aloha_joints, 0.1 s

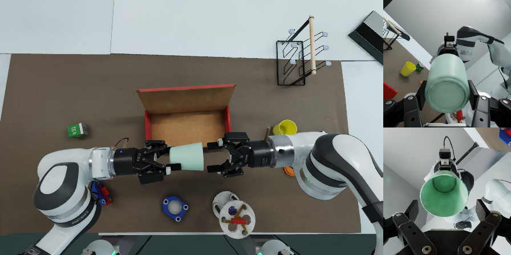R joints 19 -5 -8 -130 93 95 9, 451 -44 354, -10 99 0, -70 -7 -71, 88. L joints -60 -15 35 -137 -98 116 84, 452 33 351, 8 -100 0, -71 -6 70, 63. Camera 458 11 882, 15 -2 -99, 1 -100 2
[-1.051, -0.262, 0.617, -2.384, -1.718, 2.017, 1.461, 0.72, 0.324, -0.087, -0.132, -2.264, 1.627, 1.649, 0.163, 1.00]

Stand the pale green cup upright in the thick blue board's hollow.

[-1.050, -0.270, 0.616, -2.388, -1.717, 2.019, 1.461, 0.26, 0.342, -0.082, -0.112, -2.259, 1.666, 1.699, 0.165, 1.00]
